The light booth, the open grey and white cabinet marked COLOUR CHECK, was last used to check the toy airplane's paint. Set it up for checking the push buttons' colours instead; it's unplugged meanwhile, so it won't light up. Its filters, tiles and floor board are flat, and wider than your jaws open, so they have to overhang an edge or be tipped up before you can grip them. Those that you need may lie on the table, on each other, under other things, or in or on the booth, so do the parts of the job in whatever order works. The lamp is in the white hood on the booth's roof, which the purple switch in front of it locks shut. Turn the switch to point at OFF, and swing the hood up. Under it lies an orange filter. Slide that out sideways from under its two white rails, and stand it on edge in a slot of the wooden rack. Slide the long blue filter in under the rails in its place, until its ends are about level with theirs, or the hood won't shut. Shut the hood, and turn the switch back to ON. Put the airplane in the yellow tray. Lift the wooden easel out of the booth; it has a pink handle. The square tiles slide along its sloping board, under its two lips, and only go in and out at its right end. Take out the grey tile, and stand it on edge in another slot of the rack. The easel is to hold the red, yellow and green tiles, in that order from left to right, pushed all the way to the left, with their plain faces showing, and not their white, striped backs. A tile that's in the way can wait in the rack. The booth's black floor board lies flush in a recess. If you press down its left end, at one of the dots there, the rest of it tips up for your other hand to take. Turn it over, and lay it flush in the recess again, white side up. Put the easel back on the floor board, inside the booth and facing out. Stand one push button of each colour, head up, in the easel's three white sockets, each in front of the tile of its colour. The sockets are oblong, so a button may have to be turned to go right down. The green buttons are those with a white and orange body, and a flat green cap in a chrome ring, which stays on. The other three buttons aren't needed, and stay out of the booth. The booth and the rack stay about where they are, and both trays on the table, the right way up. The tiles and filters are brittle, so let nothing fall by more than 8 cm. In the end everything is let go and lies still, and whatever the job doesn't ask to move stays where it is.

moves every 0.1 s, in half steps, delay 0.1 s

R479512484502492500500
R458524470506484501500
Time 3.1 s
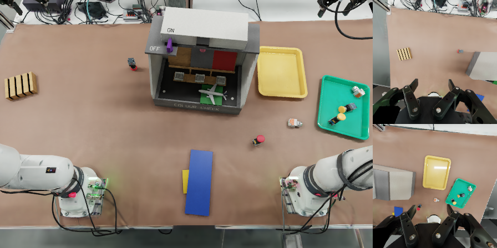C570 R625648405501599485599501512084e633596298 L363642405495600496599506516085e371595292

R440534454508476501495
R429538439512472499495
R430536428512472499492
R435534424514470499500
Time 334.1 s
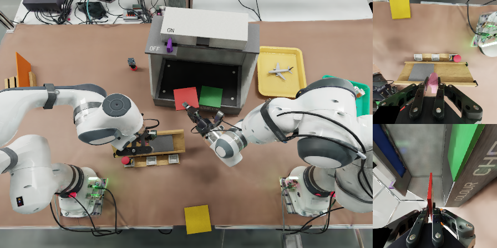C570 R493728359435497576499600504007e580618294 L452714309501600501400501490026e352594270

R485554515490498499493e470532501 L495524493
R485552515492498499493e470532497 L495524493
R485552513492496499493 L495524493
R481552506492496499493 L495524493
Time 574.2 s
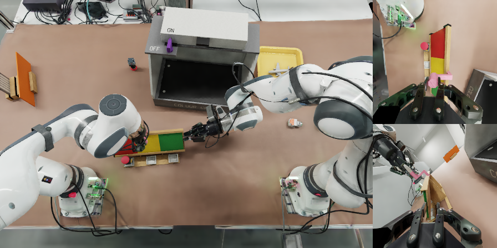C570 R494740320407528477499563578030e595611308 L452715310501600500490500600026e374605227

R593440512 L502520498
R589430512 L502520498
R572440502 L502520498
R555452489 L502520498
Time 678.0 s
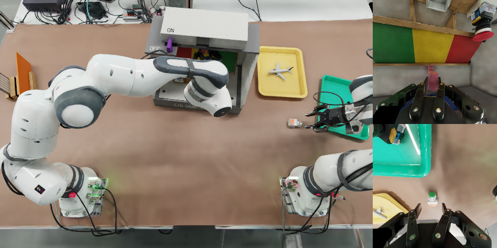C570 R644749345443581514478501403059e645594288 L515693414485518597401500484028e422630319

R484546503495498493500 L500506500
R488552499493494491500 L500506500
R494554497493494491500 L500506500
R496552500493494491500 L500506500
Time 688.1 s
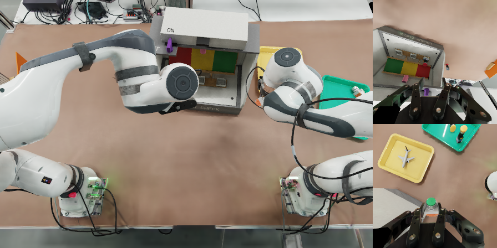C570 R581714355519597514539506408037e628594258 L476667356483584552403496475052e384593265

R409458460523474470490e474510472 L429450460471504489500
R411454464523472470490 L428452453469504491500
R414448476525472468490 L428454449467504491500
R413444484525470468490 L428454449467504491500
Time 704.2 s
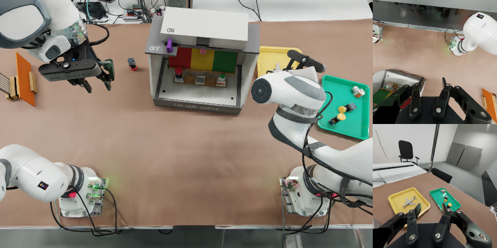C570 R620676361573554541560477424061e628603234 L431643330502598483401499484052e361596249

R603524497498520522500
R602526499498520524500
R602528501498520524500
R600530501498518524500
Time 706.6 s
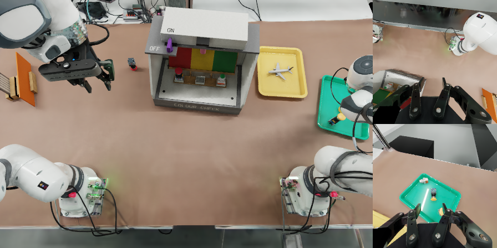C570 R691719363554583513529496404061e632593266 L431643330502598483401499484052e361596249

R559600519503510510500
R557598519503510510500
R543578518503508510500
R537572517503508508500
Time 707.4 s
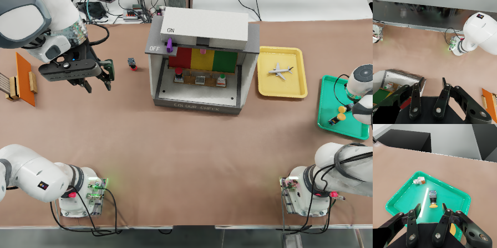C570 R703738367552585511525498403061e645595290 L431643330502598483401499484052e361596249

R518544506503504506500
R514540505503504506500
R514536505503504506500
R514536503503504506500
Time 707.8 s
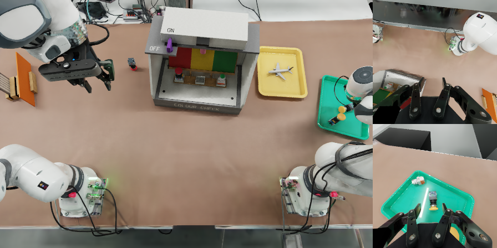C570 R704741367551585511525498403061e647596294 L431643330502598483401499484052e361596249

R514536503503504506500
R510532501503504506500
R508528499503504506500
R504524498503504506500
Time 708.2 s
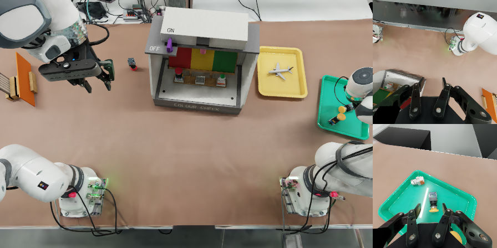C570 R706743368551585511525498403061e649597296 L431643330502598483401499484052e361596249

R502520498503504506500
R502518498503504506500
R502518498503502506500
R502516496
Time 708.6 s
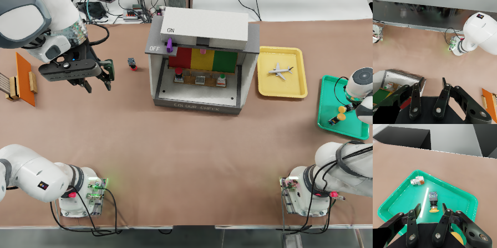C570 R706744368550586512524499403061e650597297 L431643330502598483401499484052e361596249

R502512498
R500506500
hold
hold
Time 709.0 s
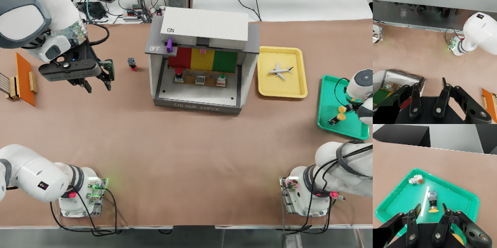C570 R706746368549586512524500403061e651598298 L431643330502598483401499484052e361596249

R498496500
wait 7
R500508496500494498500
R503518492500488498500
R510530495500490500500
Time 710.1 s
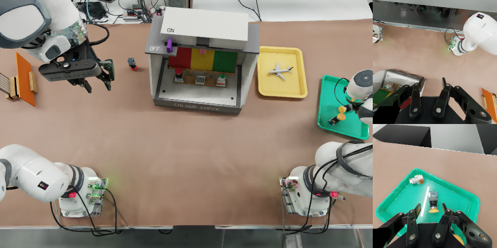C570 R706746368550585515528500404061e652598299 L431643330502598483401499484052e361596249

R516544495
R524552500
R528556506
R523548508
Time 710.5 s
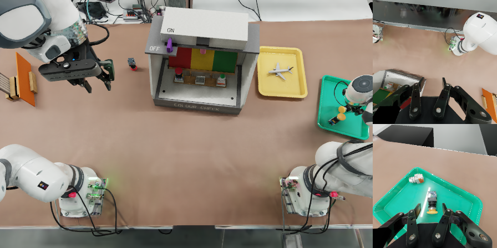C570 R708751367550585515529500404061e654600302 L431643330502598483401499484052e361596249

R521544508
R519538508
R520534506
R516526505
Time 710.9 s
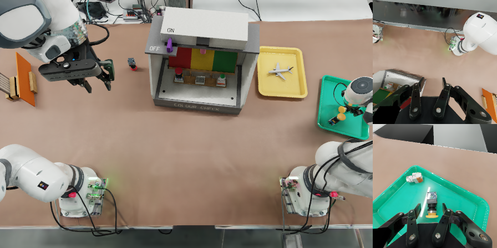C570 R710755368550585515529500404061e657602306 L431643330502598483401499484052e361596249

R516526503
R516526503
R516528503
R516530503
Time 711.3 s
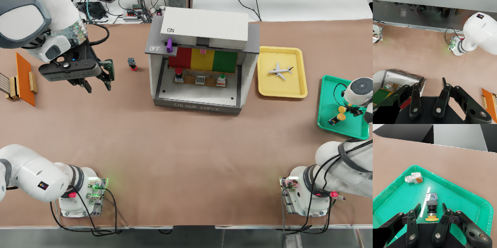C570 R711756368550585515529500404061e659604308 L431643330502598483401499484052e361596249

R512526503
R510522501
R508516501
R506514501
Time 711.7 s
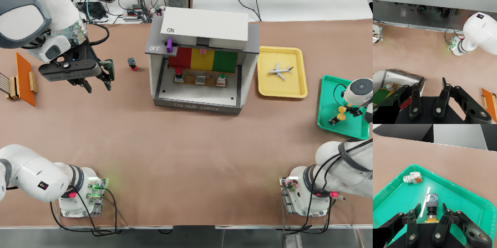C570 R712758369550586515529500404061e660605309 L431643330502598483401499484052e361596249

R506512501
R506512501
R506512501
R504510500
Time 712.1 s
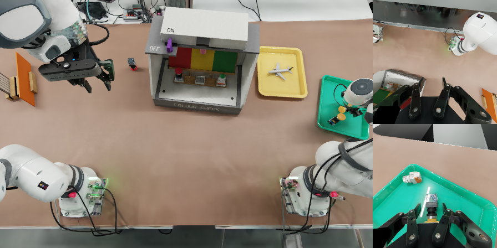C570 R713759369549586515529500404061e661605310 L431643330502598483401499484052e361596249

R502506500
hold
hold
R498496500
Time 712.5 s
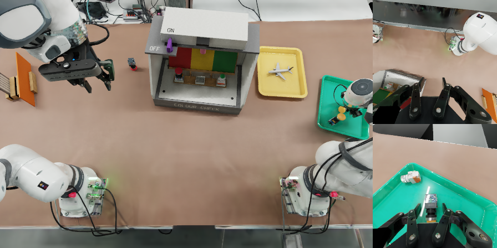C570 R713760369548586514529500404061e661606311 L431643330502598483401499484052e361596249

R498496500
R498496500
R498496500
R498496500
R498496500
R498496500
R498496500500500498460
R498496500500500498460
R498496500500500498460
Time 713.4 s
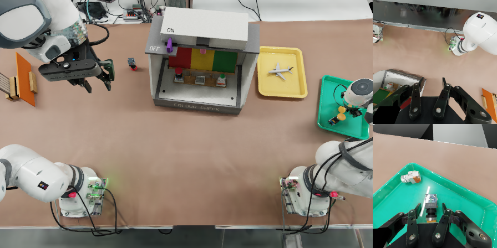C570 R713760369548586515529500404043e661606311 L431643330502598483401499484052e361596249

R500496500500500498460
R500496498500500498465
R500496498500500498465
R500496498500500498465
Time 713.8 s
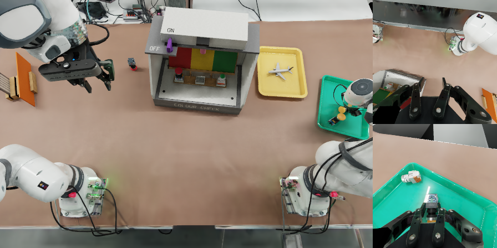C570 R713760369548586515530500404034e661606311 L431643330502598483401499484052e361596249

R500496498
R500496498
R500496498
R500496498
R500496498
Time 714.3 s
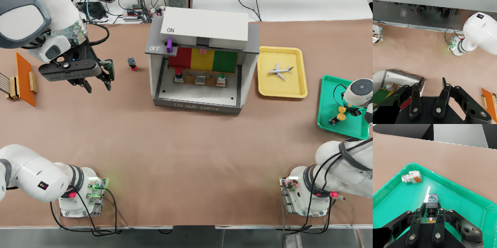C570 R713760369549586515529500404034e661606311 L431643330502598483401499484052e361596249

R500498496
hold
hold
hold
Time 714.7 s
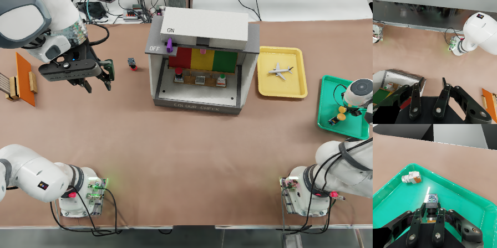C570 R713759369549586515529500404034e661605310 L431643330502598483401499484052e361596249

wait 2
R500474500
R500446500
R494420503498498500490
R488404503496492498490
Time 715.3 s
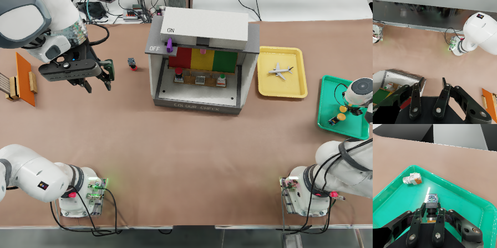C570 R713755370550585515529500404034e658603307 L431643330502598483401499484052e361596249

R473400506495484493490
R465402509493478491490
R459408510489474489490
R457410514489474487490
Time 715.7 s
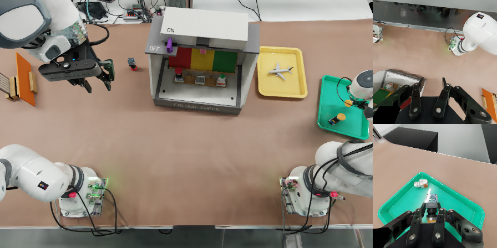C570 R709741372552584518538496407034e651597297 L431643330502598483401499484052e361596249

R456412516487472487490
R454412518487472487490
R454412518487470487490
R454412518487470485490
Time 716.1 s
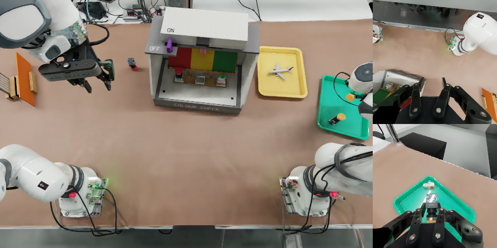C570 R702727376556580522552487415034e641594285 L431643330502598483401499484052e361596249

R452414516487470485490
R450414516485468485490
R448414515485468485490
R448414517483468484490
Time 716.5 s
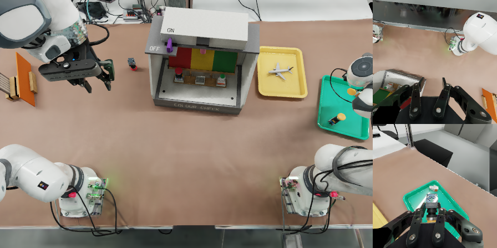C570 R695716378559577525561478424034e635592276 L431643330502598483401499484052e361596249

R444414515483466484490
R442416515481466484490
R439416513481464484490
R437418510482464482490
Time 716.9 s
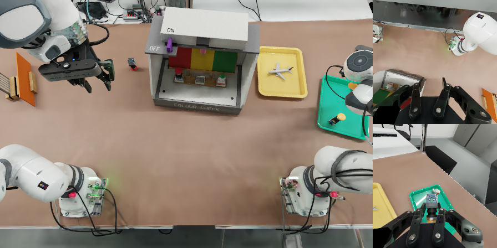C570 R687705380561574529570466437034e631593265 L431643330502598483401499484052e361596249

R433420508480464482490
R431422506478464482490
R427424504478462482490
R423428503476460482490
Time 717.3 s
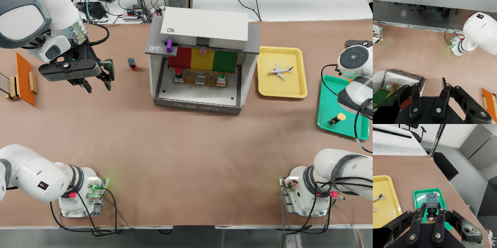C570 R676693381564569533576451457034e628595253 L431643330502598483401499484052e361596249

R420432499474460482490
R416434495474460482490
R414440492472460481490
R413444488471460483490
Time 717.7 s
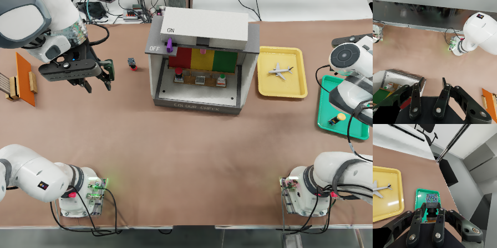C570 R665684379566566536575438478034e630598244 L431643330502598483401499484052e361596249

R409448484469460483490
R407452482469460483490
R403458479469460483490
R404460477467460483490
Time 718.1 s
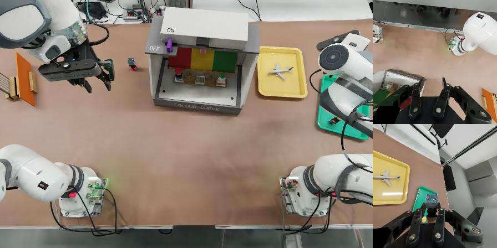C570 R655678376566564539570429498034e632600238 L431643330502598483401499484052e361596249

R402466473467460483490
R400468473467460483490
R398472473467460485490
R396474471467460485490
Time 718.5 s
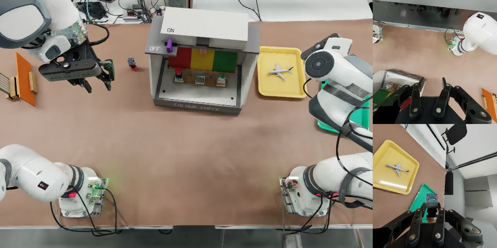C570 R641675370566562541559422523034e637603233 L431643330502598483401499484052e361596249

R396476471467460485490
R394478470467460485490
R392480468467460487490e531494513
R390484468467462487490e526492520
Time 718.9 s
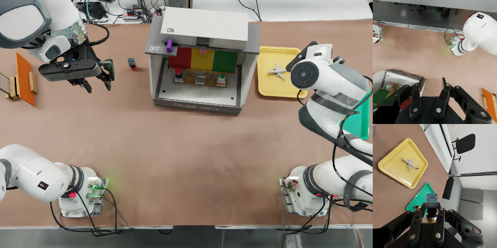C570 R630673364566561544546421540034e642604232 L431643330502598483401499484052e361596249

R388488468465462487490
R386490468465460487490
R384496472465460485490
R382500473465460485490
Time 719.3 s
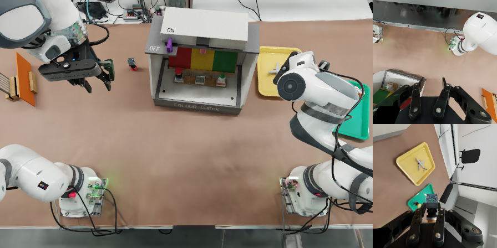C570 R618672358563561548530423556034e646604233 L431643330502598483401499484052e361596249

R378506475465460485490
R374512477463460483490
R371518480463460483490
R369520482464460481490
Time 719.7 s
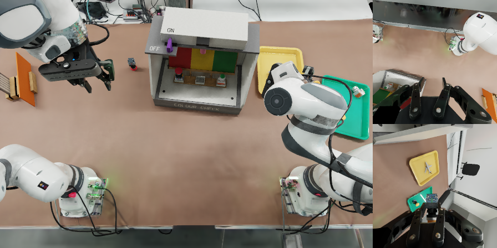C570 R605672353560559553511427568034e647603235 L431643330502598483401499484052e361596249

R367524484464460481490
R365528486464460481490
R364530490464460479490
R364534492466460479490
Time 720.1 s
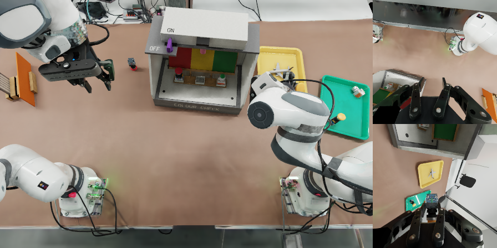C570 R590674350556558559487436576034e644599242 L431643330502598483401499484052e361596249

R366536498468458477490
R367536504470458475490
R366538514472456473490
R366542520474456474490
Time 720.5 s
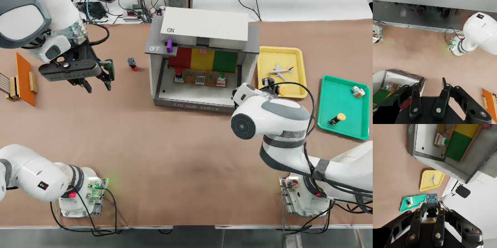C570 R578677349553557564467444576034e639596249 L431643330502598483401499484052e361596249

R365546524476456474490
R365552528476456474490
R365556532478456476490
R366560534478456476490
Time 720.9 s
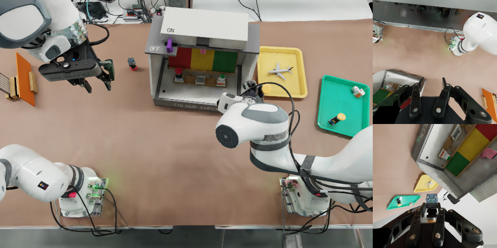C570 R564681352547552571446454570034e631594258 L431643330502598483401499484052e361596249

R370564537480458476490
R374566539480460474490
R376570541480460474490
R378572543482462474490
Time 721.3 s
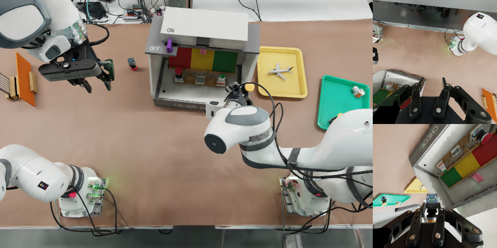C570 R550687357539547579426465557034e622594271 L431643330502598483401499484052e361596249

R381576548482464474490
R385578548484464476490
R389580550484466474490
R391582551486468475490
